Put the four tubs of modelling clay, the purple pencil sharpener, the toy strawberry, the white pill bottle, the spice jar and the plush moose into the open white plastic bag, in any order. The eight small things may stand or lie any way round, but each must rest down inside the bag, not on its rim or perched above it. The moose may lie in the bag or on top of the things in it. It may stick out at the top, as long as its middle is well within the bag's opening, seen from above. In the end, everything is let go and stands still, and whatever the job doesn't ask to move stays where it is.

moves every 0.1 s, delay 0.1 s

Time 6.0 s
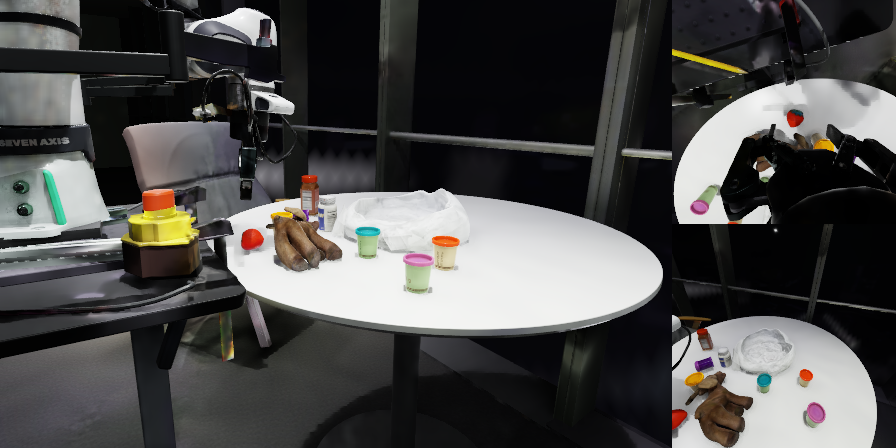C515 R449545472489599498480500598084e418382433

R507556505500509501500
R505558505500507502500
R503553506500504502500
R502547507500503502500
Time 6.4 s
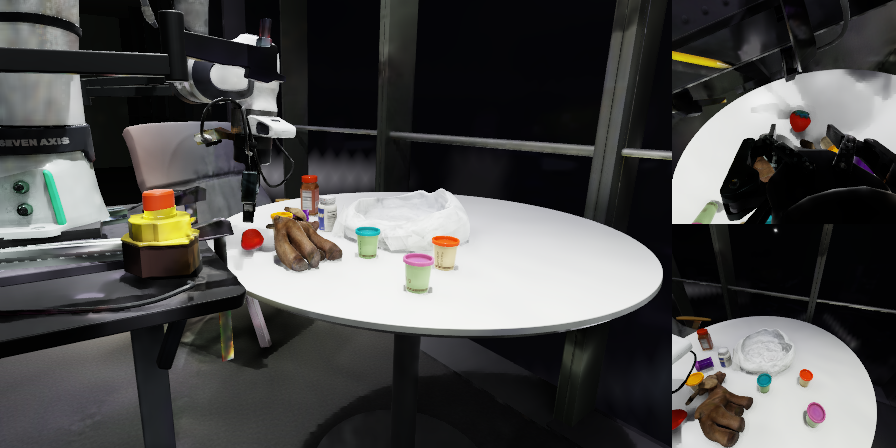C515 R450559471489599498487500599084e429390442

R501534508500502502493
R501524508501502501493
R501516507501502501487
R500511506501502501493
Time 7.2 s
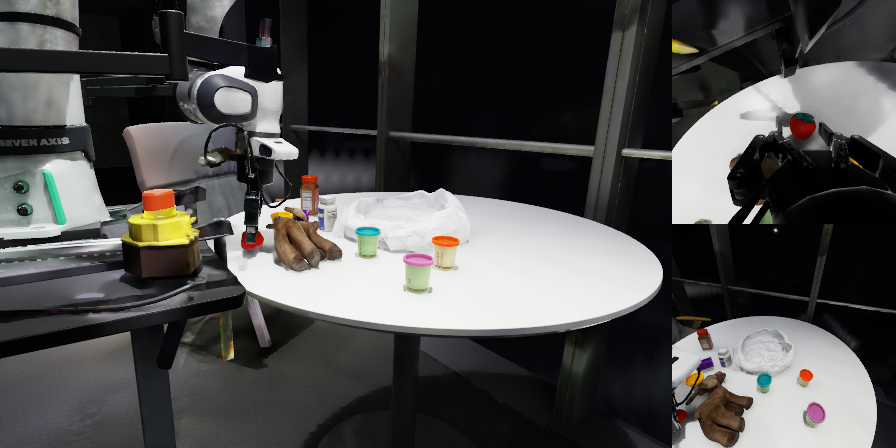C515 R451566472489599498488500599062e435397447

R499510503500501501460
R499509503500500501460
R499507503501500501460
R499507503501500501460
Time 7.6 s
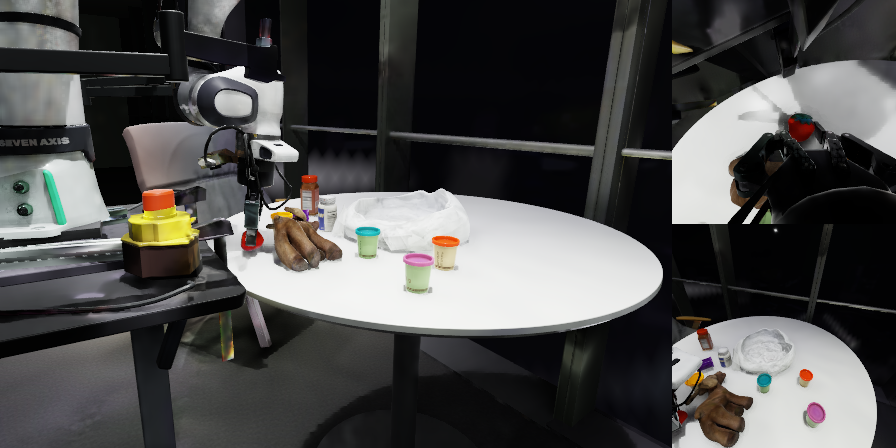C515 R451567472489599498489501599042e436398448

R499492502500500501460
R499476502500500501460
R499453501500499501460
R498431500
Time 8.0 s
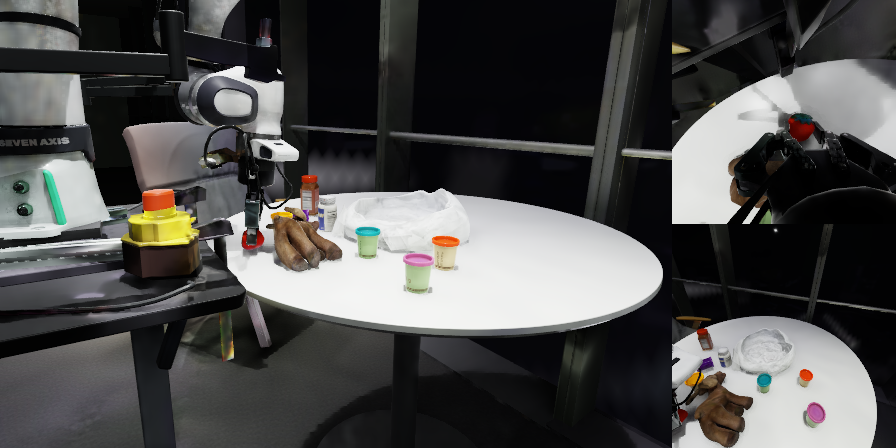C515 R452565473488599499490500599042e433395445

R502418500500502501490
R506413499499505500490
R516421501499507500490
R523433503499508500490
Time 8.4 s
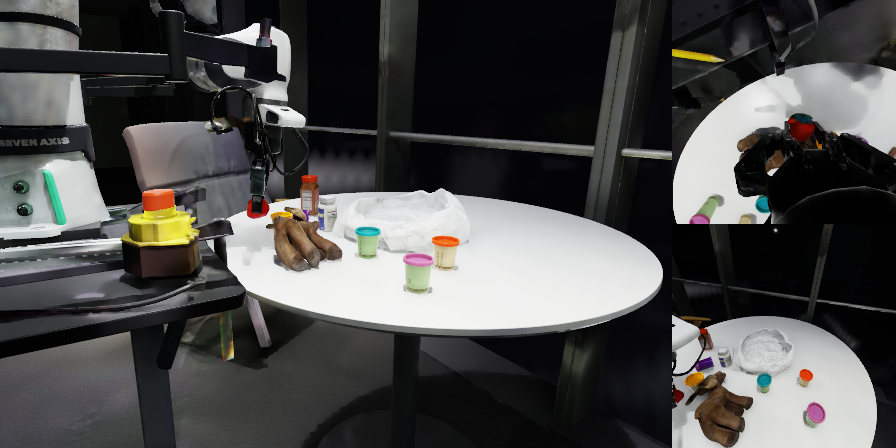C515 R455548476488599500492499600042e423385437

R531453505499508500490
R537471507498508500490
R534484507497506501490
R537493508497506501490
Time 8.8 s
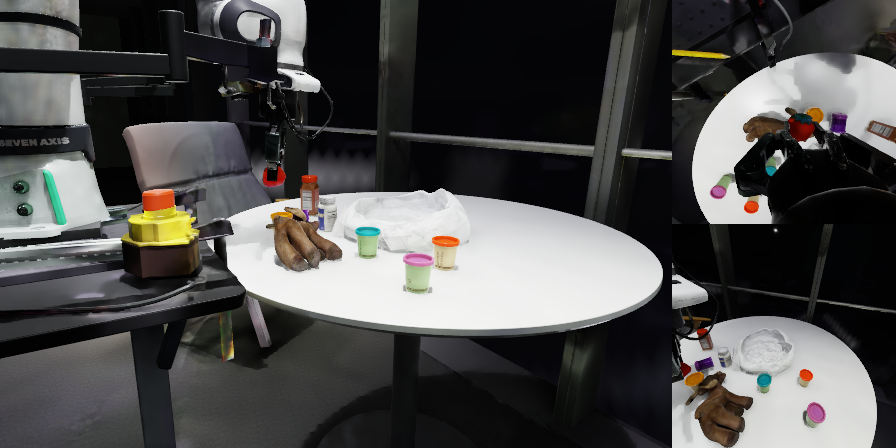C515 R465533480489599503500497600042e416380429

R540498510497506502490
R545501511496507502490
R538503508496506502490
R539503509496506502490
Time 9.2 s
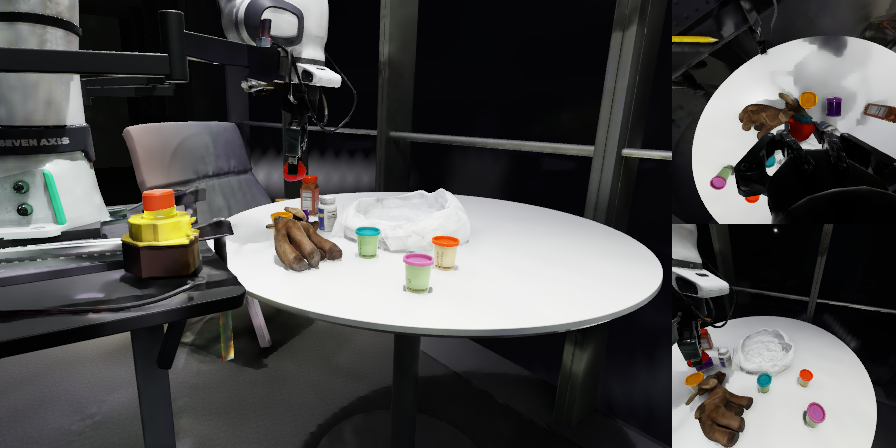C515 R476532484489599504506497600042e421382431

R541503510496506501490
R545502512497506501490
R538501509497505501490
R539502509497505502490
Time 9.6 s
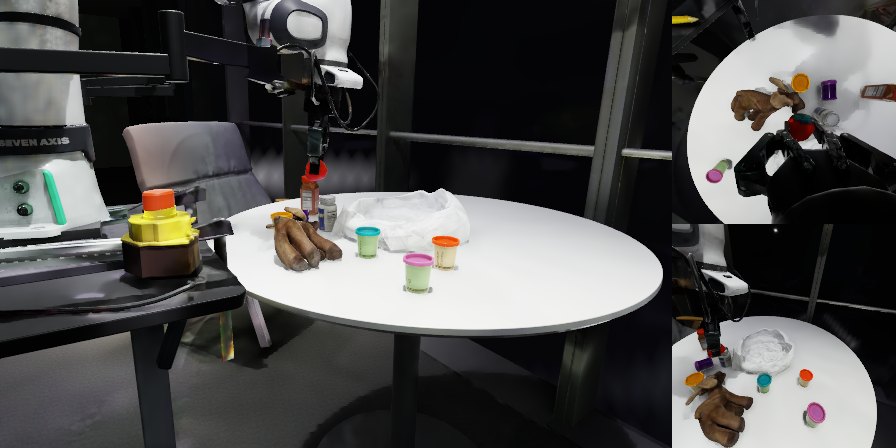C515 R486532488489599504511497599042e426385435

R541502510496506502490
R545501512496507502490
R538501510497506501490
R539501510497506501490
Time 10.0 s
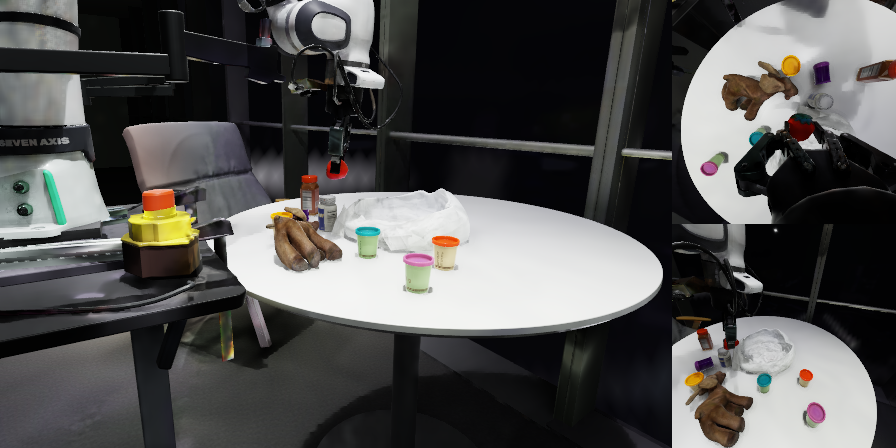C515 R499532493489599505517497598042e432390438

R540502510497506502490
R545501512497507502490
R538501510497506502490
R539502511497507502490
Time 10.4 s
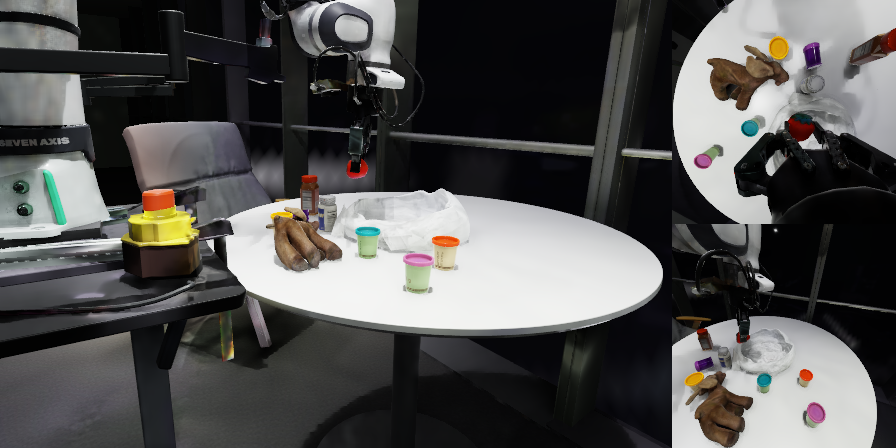C515 R510532496489599505523497597042e437395441

R540502513497507502490
R542501514497507502490
R537501512497506502490
R533504510497506502490
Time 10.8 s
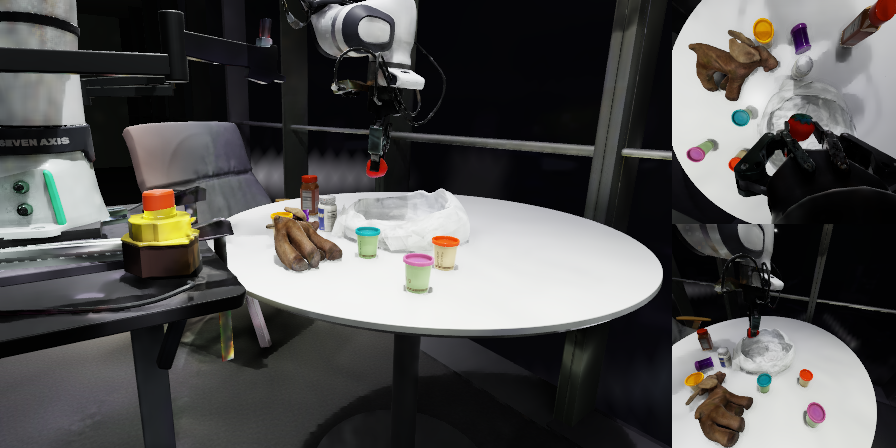C515 R520532500490599506527498596042e442400444

R527506508497505502490
R523507507498505502490
R519506506498504502490
R516505505498504502490
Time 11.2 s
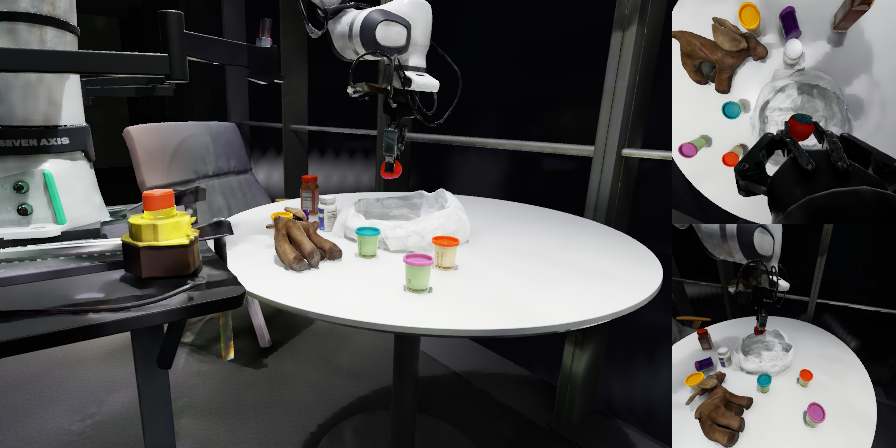C515 R528534503490599505531498595042e447406446

R513503504498503502490
R511502503498503502490
R510501502498503502490
R509501502498503502490
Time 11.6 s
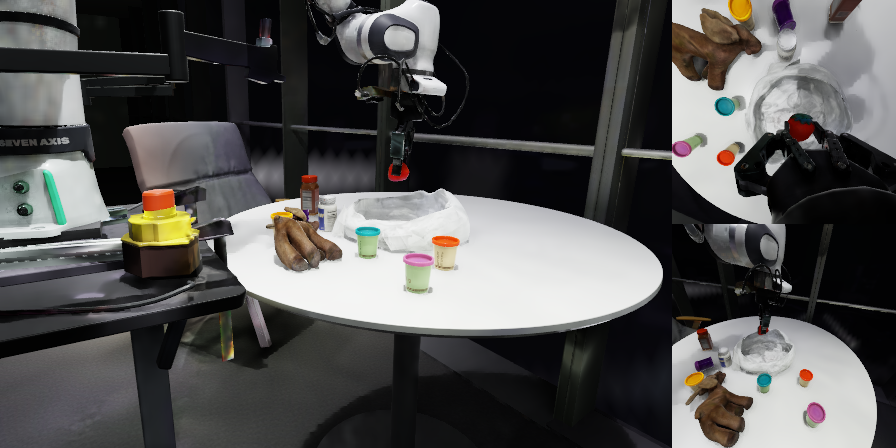C515 R532535504490599506533498594042e449411448

R508501501498503502490
R505501501498503502490
R502500500498502502490
R500499499498502502490
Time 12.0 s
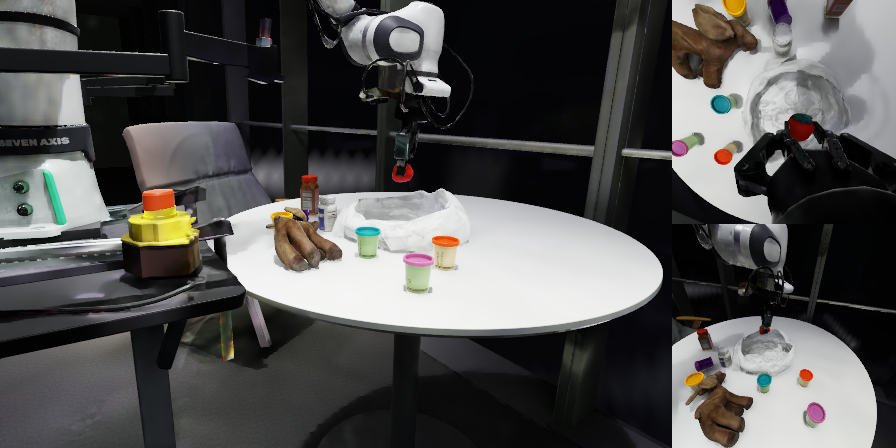C515 R534536505490599506534498594042e450413448

R499498498
R499498498
R498498497
R499498498
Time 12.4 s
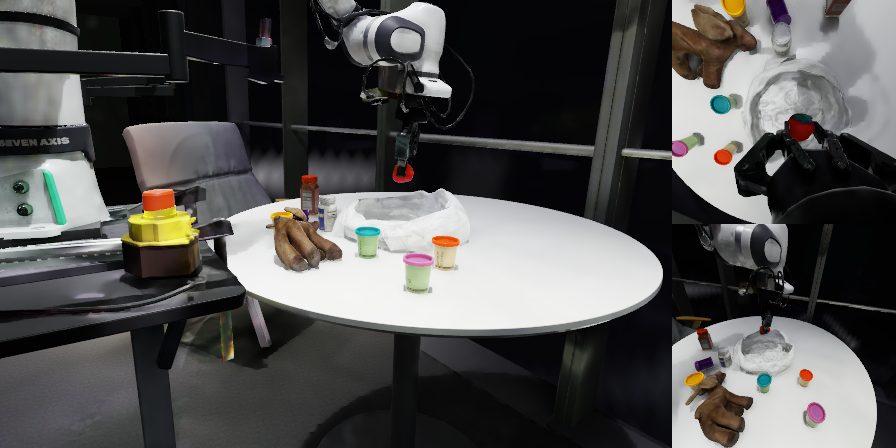C515 R534536505489599505535499594042e451413448

hold
hold
hold
hold
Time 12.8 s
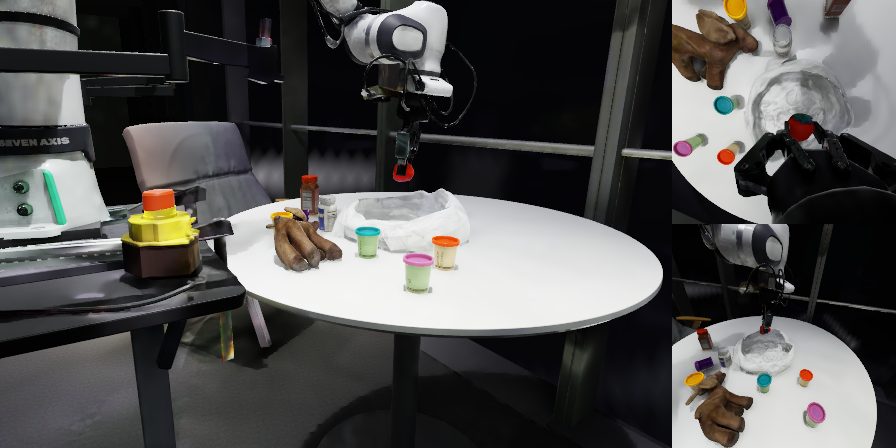C515 R534536505488599504536500593042e451413449

hold
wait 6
R503514499500501499490
R505529497500502499490
R507534497
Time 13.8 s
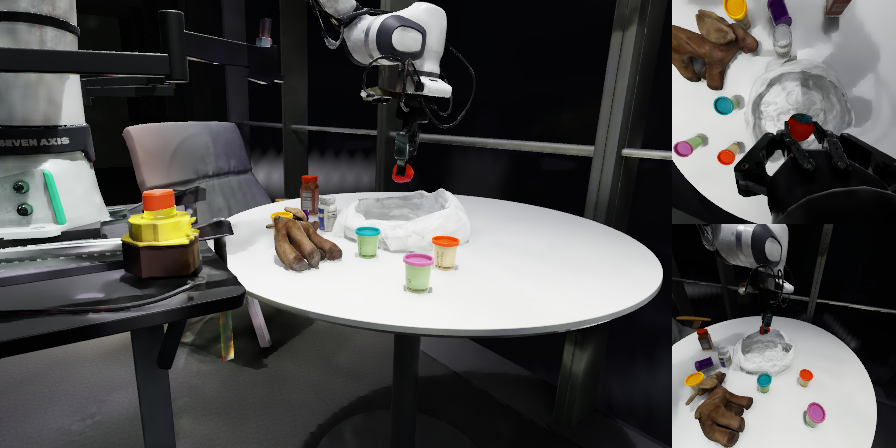C515 R534538504488599504536501593042e451415449

R508543499
R508547501
R507540502
R507542503
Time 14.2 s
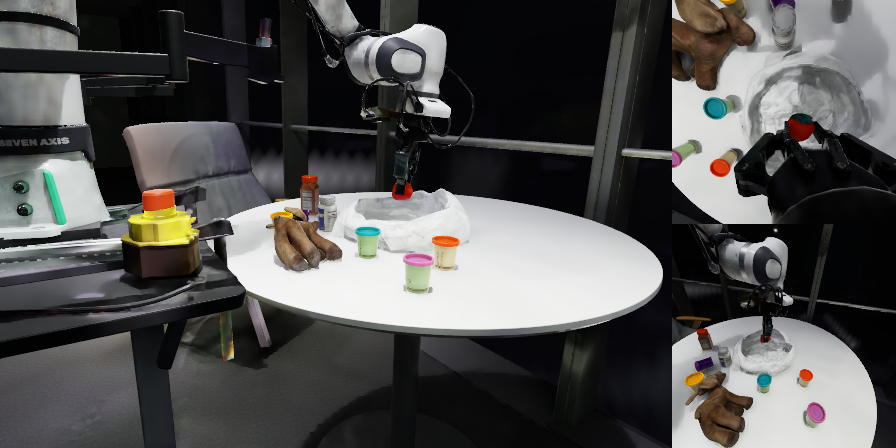C515 R534548503487599503537502593042e453420451

R507544504
R507537504
R506537504
R506535505
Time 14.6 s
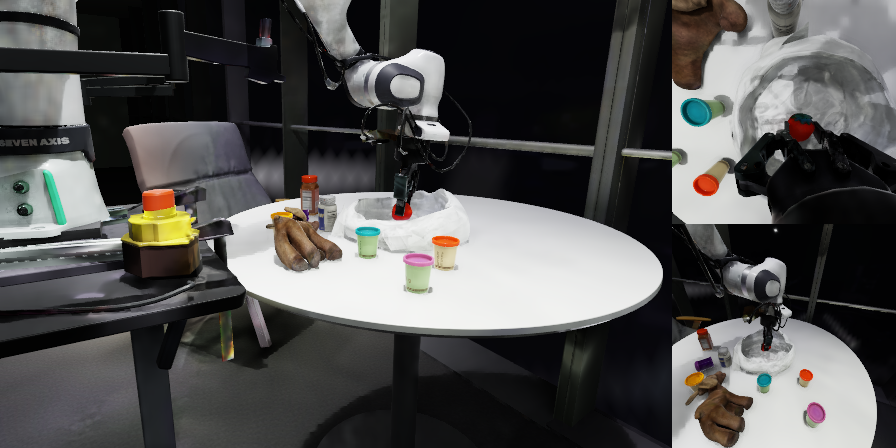C515 R534560503488599502538503593042e456428453

R506525505503500499490
R506516505503500499490
R506508506503500499490
R504506505503500499490
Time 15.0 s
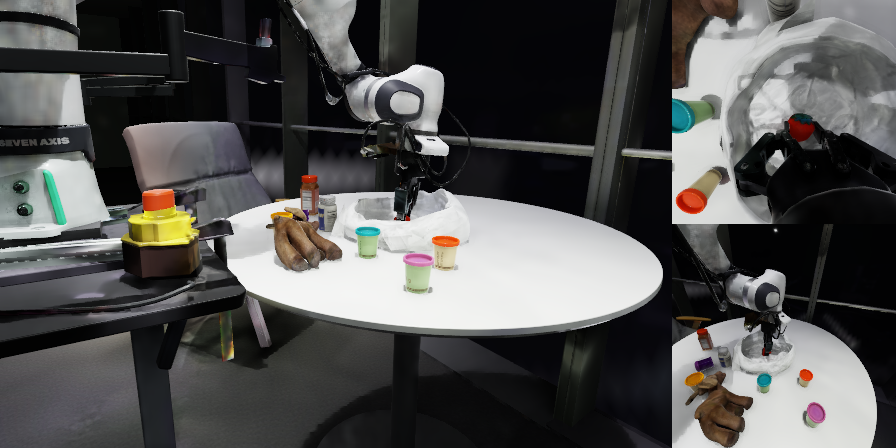C515 R535567503488599502538503592042e457433454

R502506504
R501506504
R501506503503500500514
R501505503503500500510
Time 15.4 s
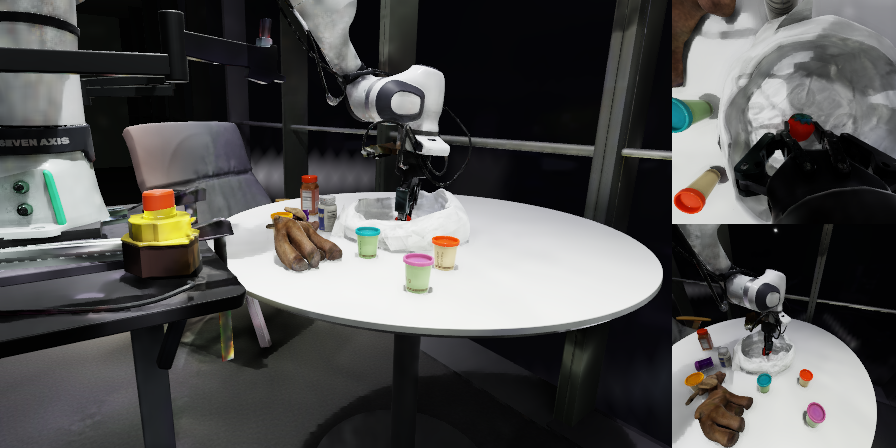C515 R535567503488599502538503592042e457433454

R500492503503500500510
R500479502
R494463501501500499500
R487451499501501499500
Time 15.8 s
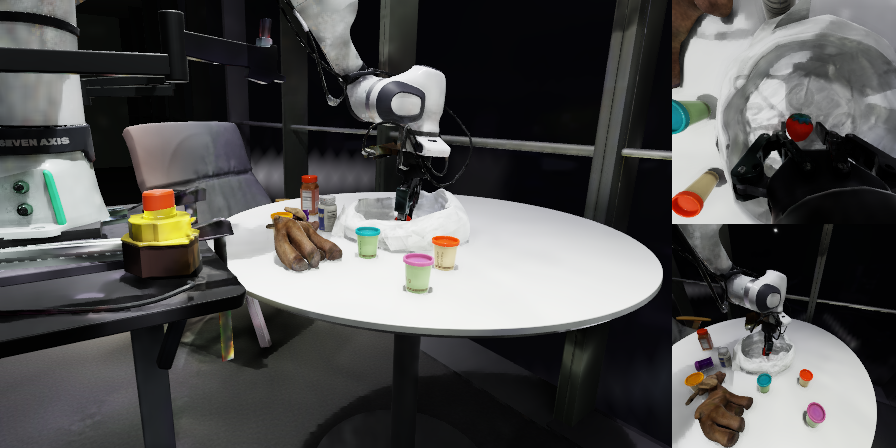C515 R536566504489599504539501592053e457432453

R470446496500503499500
R455446492499505499500
R444454489498506499532
R438461486498507498532
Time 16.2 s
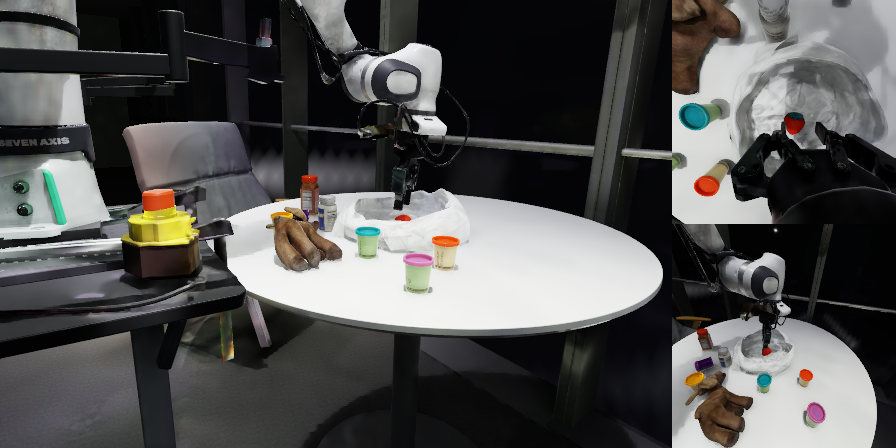C515 R533554505490599505541499591054e454423452

R441469484497506498530
R441477481497506498520
R442482480497507497511
R445485480498507497500
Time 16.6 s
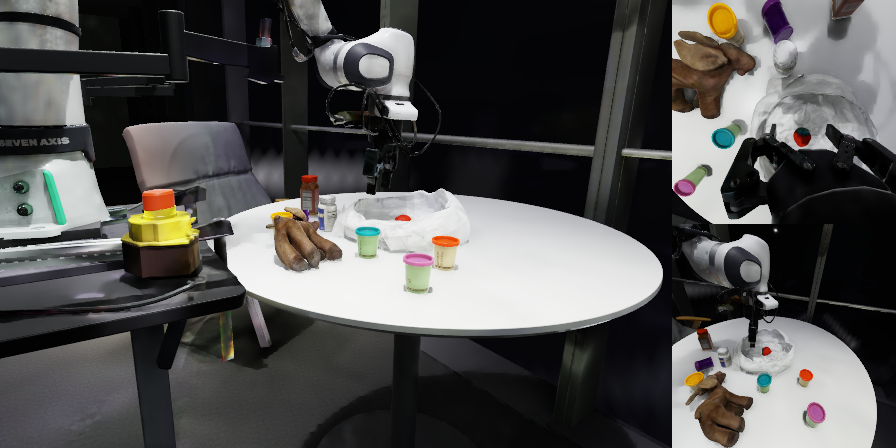C515 R518548505491600505546500589084e446410451

R444487480498507497500
R443487481498506497500
R444487482498506497500
R443487482499507497500
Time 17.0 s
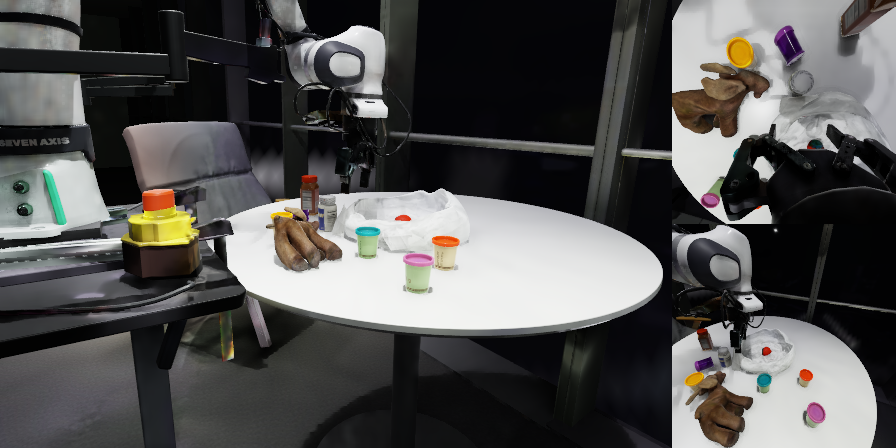C515 R503548502494600503551501586085e438401451

R443487483499507497500
R444487483499507497500
R444487483499507497500
R444487483499506497500
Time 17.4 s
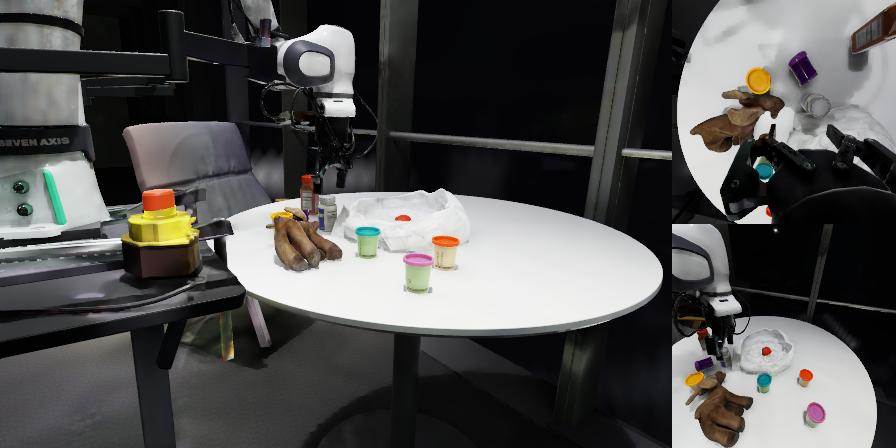C515 R488547500496600502557501582085e430396450

R445487483499506497500
R460488485499504498500
R465490486499504498500
R471492487499504498500
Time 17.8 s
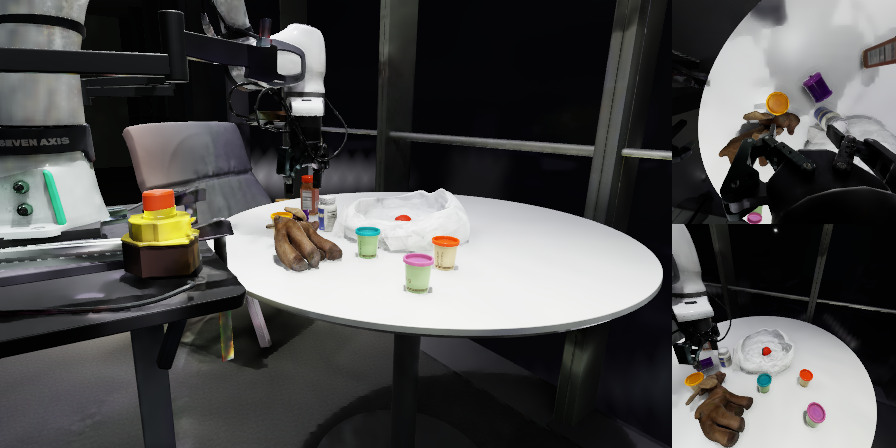C515 R475547498497600501561501580085e424392450

R473494488499504497500
R478494489499502498500
R481497491500502498500
R486498491
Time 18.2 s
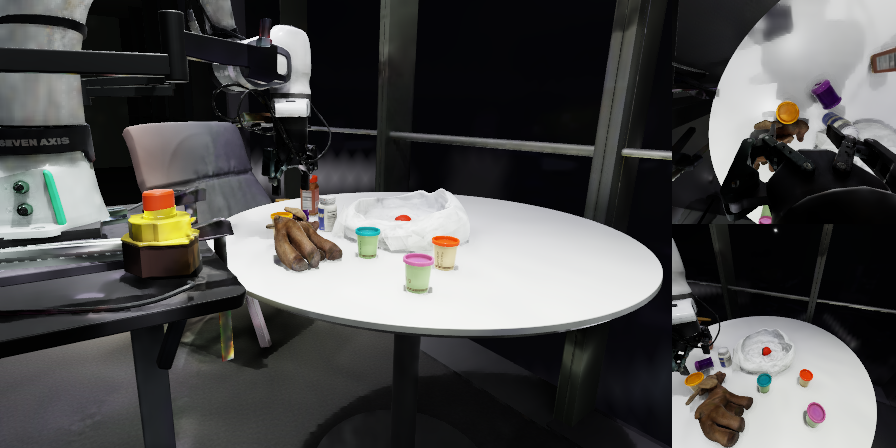C515 R469548497498600500563501578085e422391450

R489499492
R489500493500501498500
R488501495
R488502496500502498500
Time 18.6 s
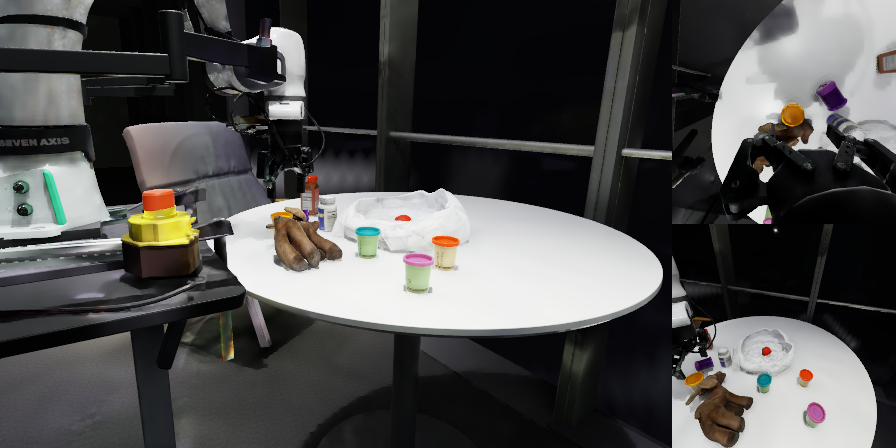C515 R467550495499600500564501577085e421391450

R488503496
R491503496
R493501496
R495499497
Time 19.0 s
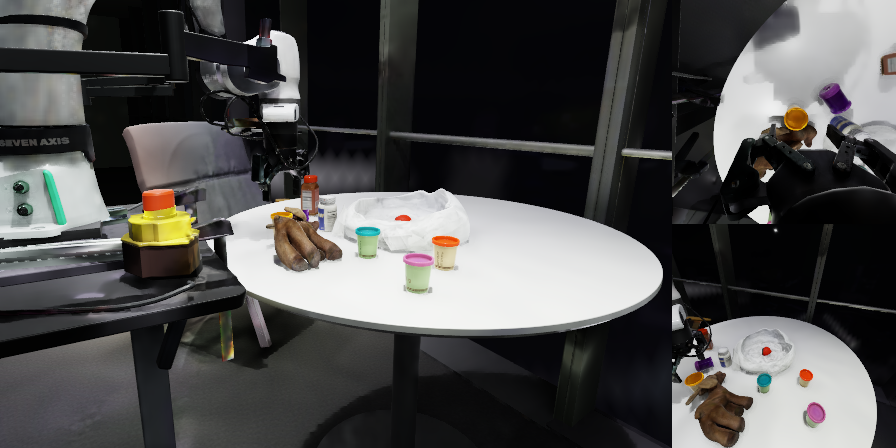C515 R465551495499600500565501576085e421391451

R496498498
R496497498
R496497498
R496497498
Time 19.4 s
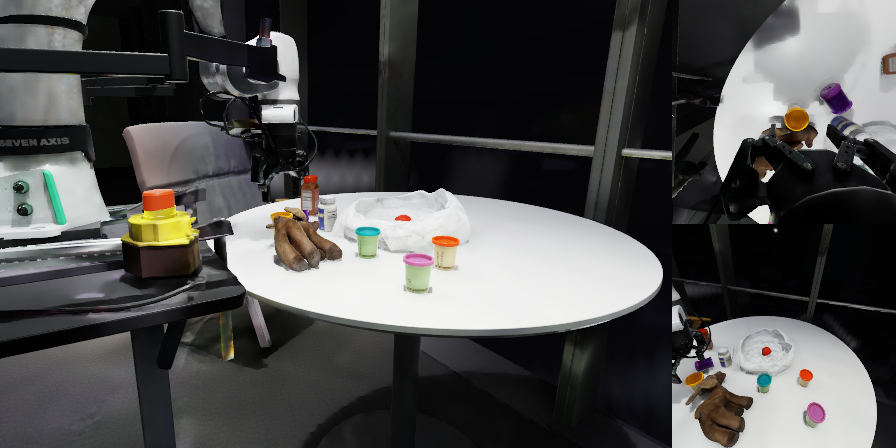C515 R465551495500600500565500576085e420391451

R497497498
R498496498
R500496498
R500496498
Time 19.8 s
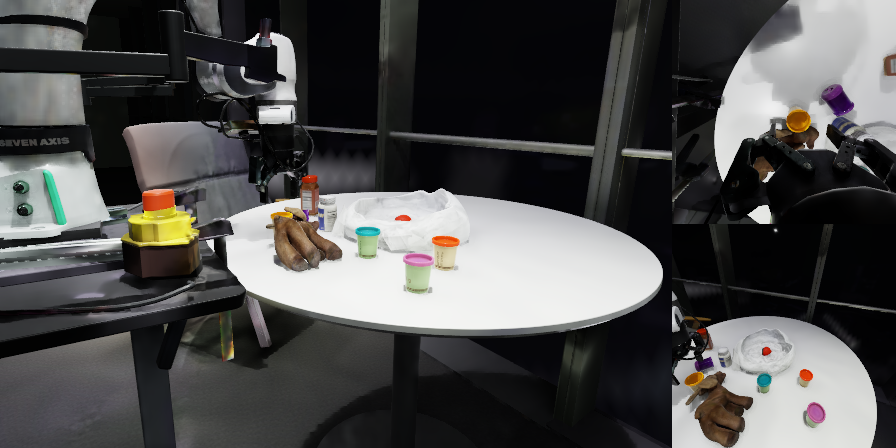C515 R464551495500600500565500576085e420391451

R501497499
R500498499
hold
hold
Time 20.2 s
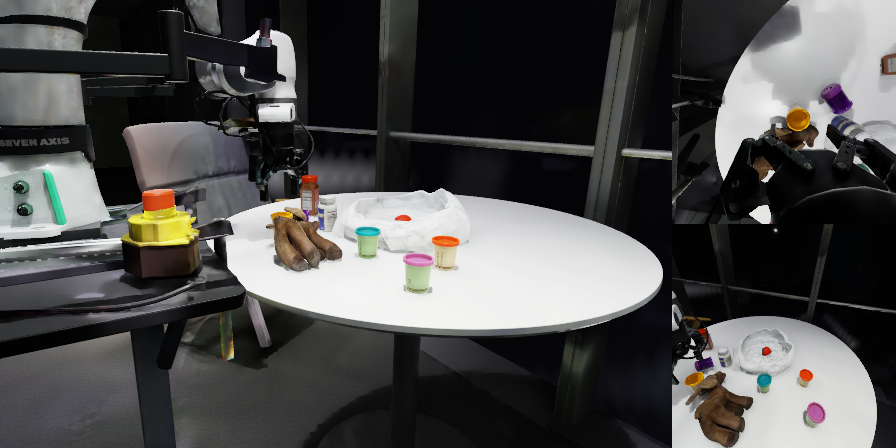C515 R464550494500600500565499576085e420391451

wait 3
R502515501
R503530501
R503539502
R504545503
R505537506500500501494
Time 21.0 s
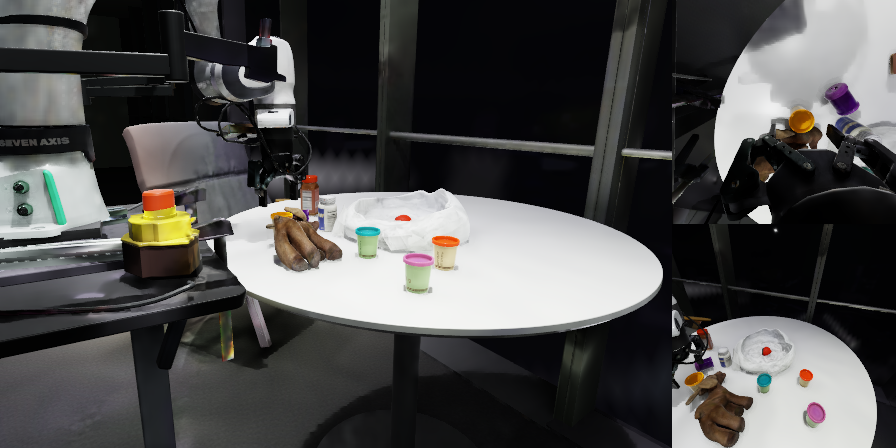C515 R463556493501600499565500576085e422393454

R505527507501500501494
R505517508501500501490
R504511508502500501494
R503509508502500501489
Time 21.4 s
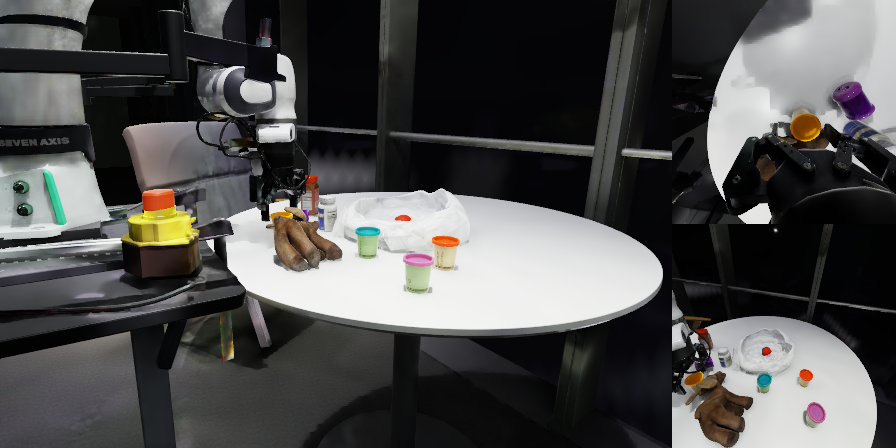C515 R464561493501600498566501576073e424398457

R503509507502500501494
R502509506502499501490
R502510506502499501495
R502510506501499501460
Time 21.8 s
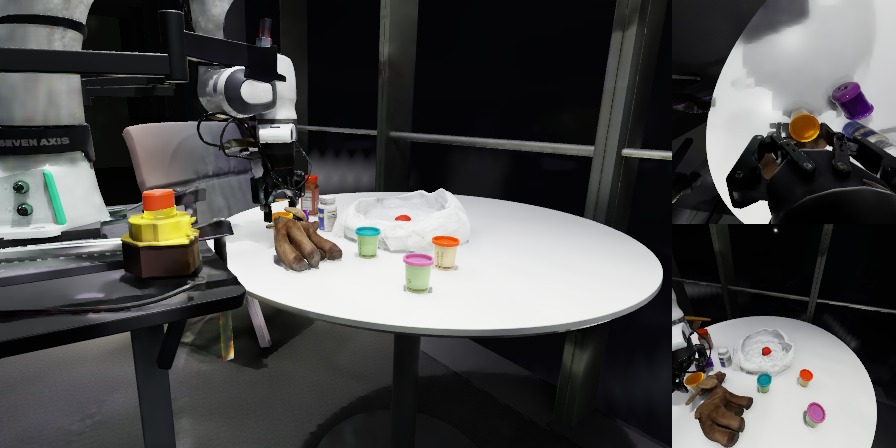C515 R464561493500600499565501576062e425398457

R502510506501500501460
R503509505501500501460
R502507503501500500460
R501493501500500500460
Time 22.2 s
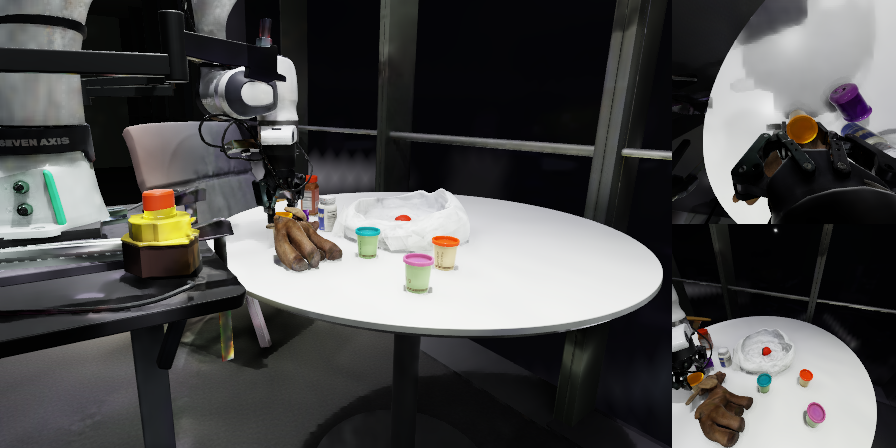C515 R464562494500600500565500576051e425398457

R500478500500500500460
R500455500
R499433499
R497418497499498501490
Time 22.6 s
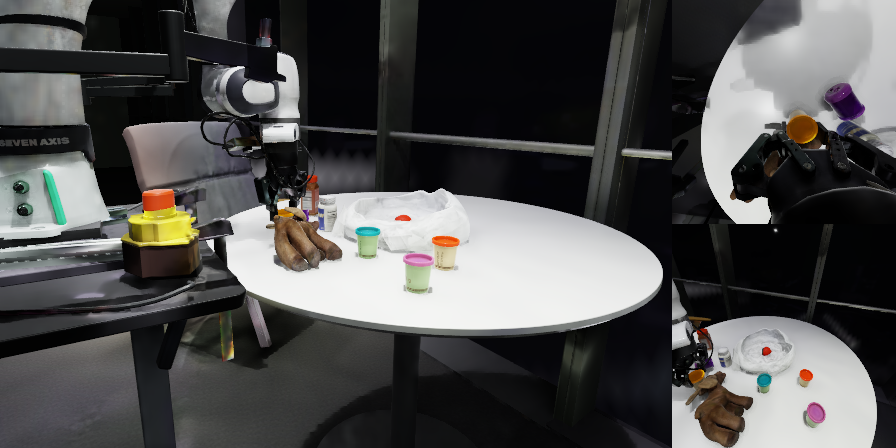C515 R466559496500600501565499576051e424396455

R492411494499497501490
R492426490499497501490
R494444488498497501490
R506463487498496501490
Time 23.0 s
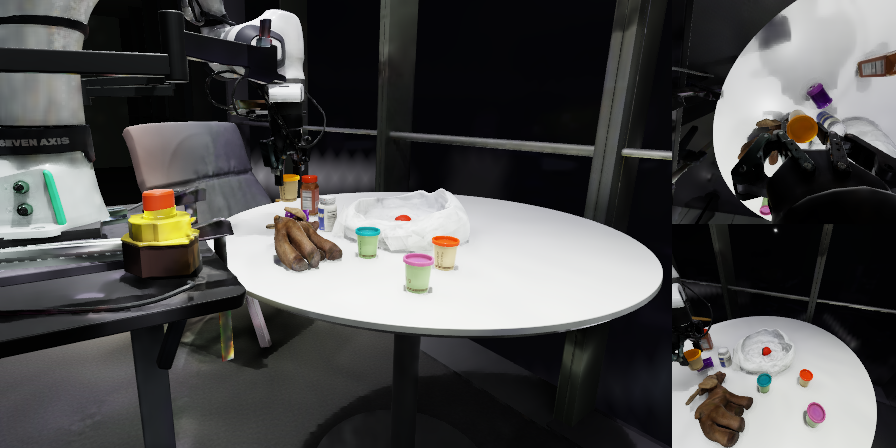C515 R469537498500600502562498579051e416386444

R518476489497495501490
R531485492497494501490
R541489495497492501490
R548492497497492500490
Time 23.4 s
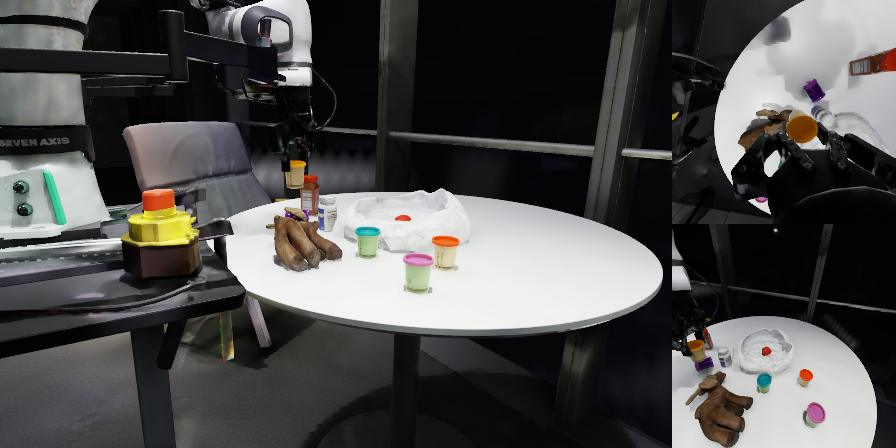C515 R474532497500600502558498581051e416383440

R536496497497494500490
R536498499497494501490
R537499501497493501490
R542497503498492502490
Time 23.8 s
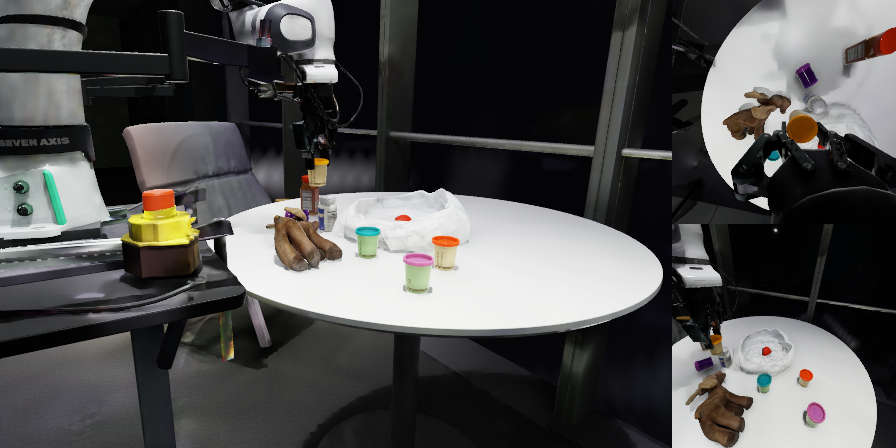C515 R488531497501600501552498586051e421386443

R533497502498494502490
R535497503498494502490
R536497505498494502490
R541497506499493502490
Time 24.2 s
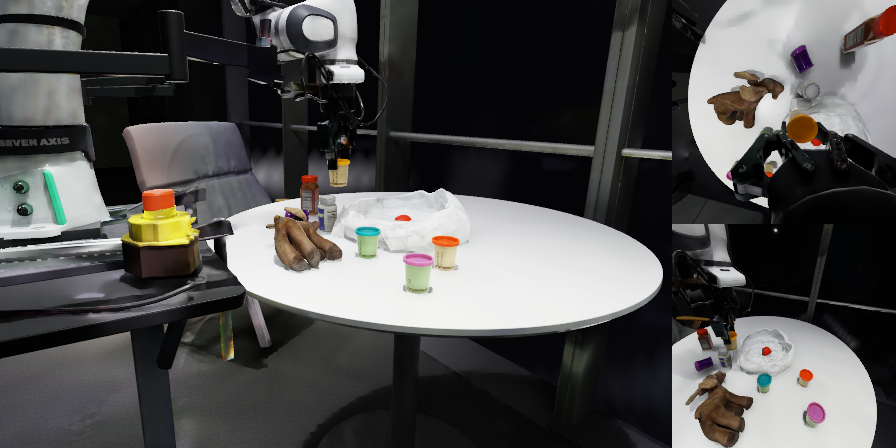C515 R499532498502600501546498589051e425390445

R531497505499494502490
R534497505499494502490
R536497505498494502490
R541496507498493502490
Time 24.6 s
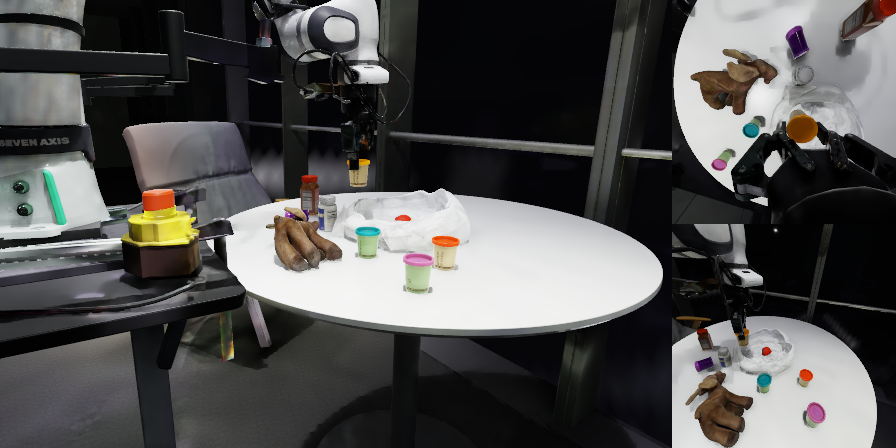C515 R511532499502600501539498592051e431395448

R532496505498494502490
R534497505499494502490
R537497506499494502490
R542496507499493502490
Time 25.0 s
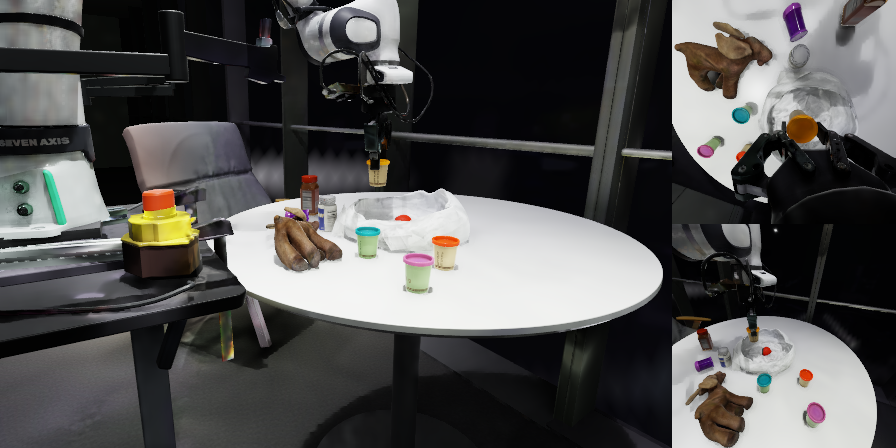C515 R522532500502600501533499594051e437400449

R534496506498494502490
R535499506498494502490
R537502507498493502490
R539503507499493502490
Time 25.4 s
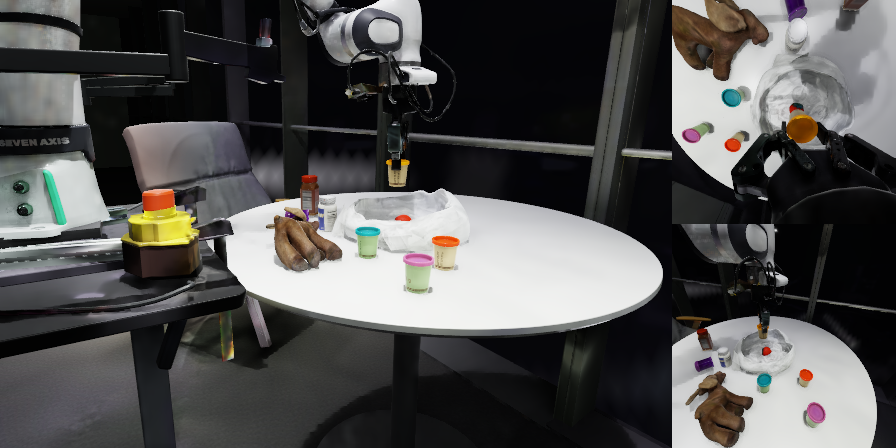C515 R533533501501600501527499596051e443406450

R531502506499495501490
R528504505499496501490
R522504505498496502490
R519504506498496502490
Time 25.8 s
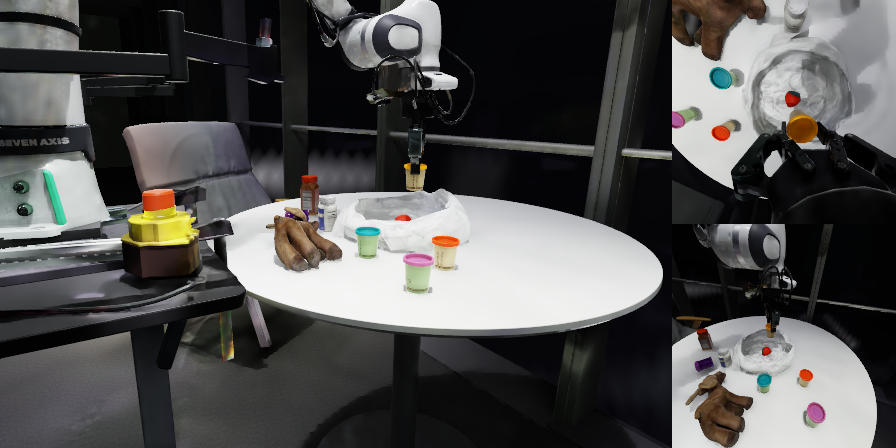C515 R543535502501600501522499598051e449414451

R517503505498496502490
R514501504498497501490
R511500503498498501490
R509498503498498501490
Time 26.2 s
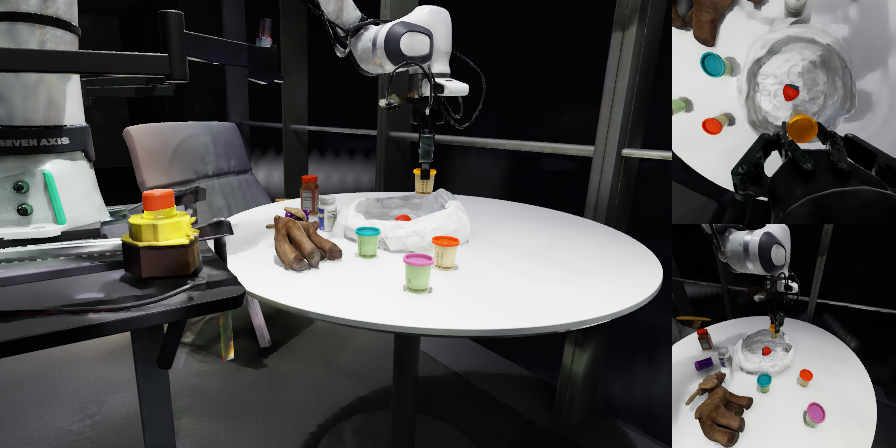C515 R548538503501600501519499598051e452419452

R508497503
R507497503498498501490
R507497502498498501490
R504496501
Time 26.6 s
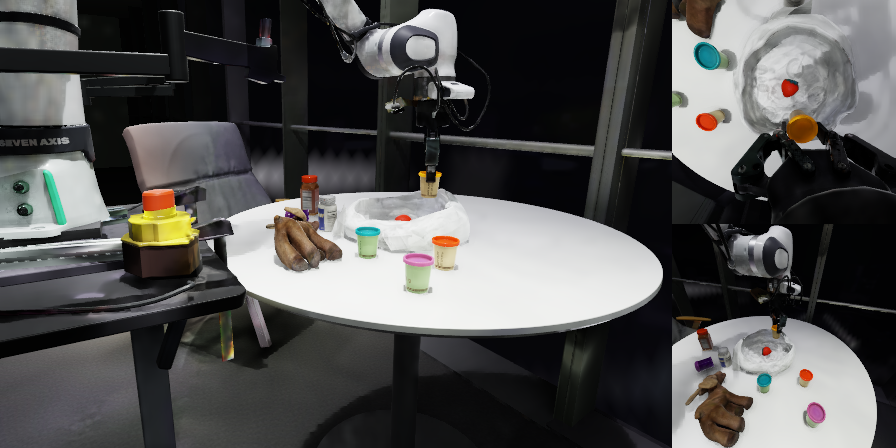C515 R551540503501600501517499599051e454423452

R501494501
R499493501
R498492501
R497492501
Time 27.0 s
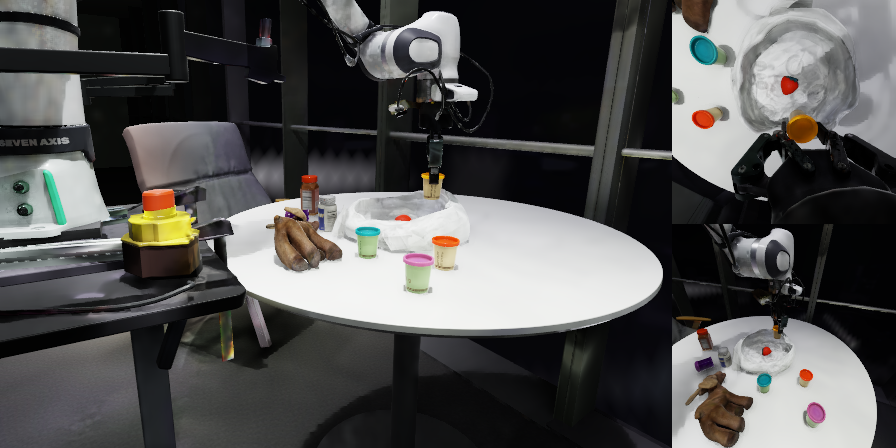C515 R552540504501600501517498599051e455424452

R497492500
R497493500
R498494499
R498496498
